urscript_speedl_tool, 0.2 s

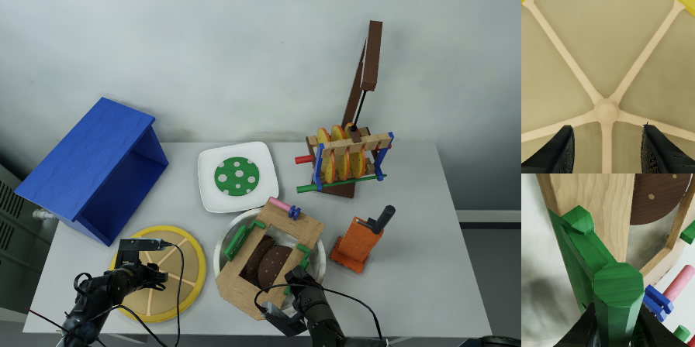R 73 813 214, -20 58 79, -61 -71 36, 15. L -298 857 236, 2 91 42, 100 0 -5, 35. Camera 944, -2 86 51, 100 2 0

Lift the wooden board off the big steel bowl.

speedl(in_tool([0.030, 0.032, 0.018, 0.00, 0.00, 0.00]), a=5) # right
rq_move(255) # right
speedl(in_tool([0.000, 0.000, 0.000, 0.00, 0.00, 0.00]), a=5) # left
rq_move(164) # left
